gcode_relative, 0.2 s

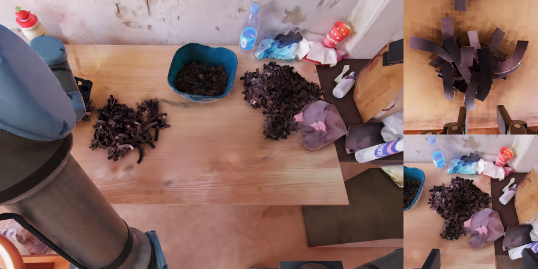R 373 -324 433, 51 1 -86, 1 -100 0, 88. L 513 468 23, 1 34 -94, -100 0 -1, 35. Camera 86 13 753, 43 0 -90, 0 -100 0

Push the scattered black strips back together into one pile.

T2 G91 G1 X10.4 Y-22.2 Z0.5 A0.0 B0.0 C0.0 S35.8
